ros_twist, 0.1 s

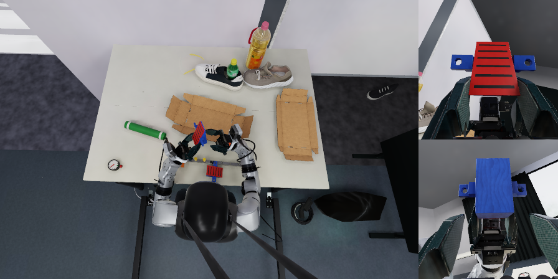R 273 4 256, -9 74 67, 89 36 -28, 69. L 259 53 280, 46 -58 67, -88 -38 28, 46. Camera 14 4 1000, 33 0 -95, 6 -100 2

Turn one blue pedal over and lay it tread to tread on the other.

right_twist: {linear: {x: -0.006, y: 0.043, z: 0.037}, angular: {x: 0.04, y: 0.03, z: 0.02}}
right_gripper: {position: 0.070}
left_twist: {linear: {x: 0.000, y: 0.000, z: 0.000}, angular: {x: 0.00, y: 0.00, z: 0.00}}
left_gripper: {position: 0.000}
